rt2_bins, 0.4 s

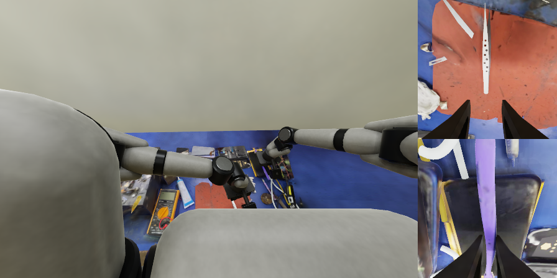R 478 -214 38, 16 0 -99, -14 99 -2, 12. L 292 -43 92, 0 -2 -100, -28 96 -2, 30. Base. Camera 65 61 659, 69 1 -72, 0 -100 -1

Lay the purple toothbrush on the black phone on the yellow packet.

0 128 129 124 128 128 128 255 126 128 116 131 129 128 166 128 128 128
